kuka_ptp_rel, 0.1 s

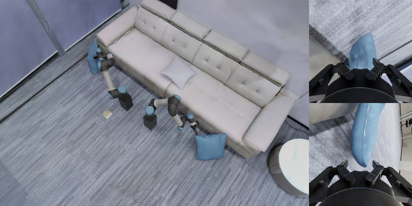R joints -255 -48 112 -194 -114 -47, 211 -892 314, -23 -66 -71, -51 -54 67, 85. L joints -118 -41 74 -141 -79 188, 225 1057 335, -2 36 -93, -83 52 22, 85. Camera -813 -1030 2933, 35 30 -89, 64 -76 0

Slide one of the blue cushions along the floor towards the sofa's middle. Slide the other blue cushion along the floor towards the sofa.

R: PTP_REL {A1 -0.20, A2 0.52, A3 -0.38, A4 -0.19, A5 0.13, A6 -0.17}
R: GRIP(85.0)
L: PTP_REL {A1 0.05, A2 0.47, A3 -0.27, A4 -0.20, A5 -0.02, A6 0.04}
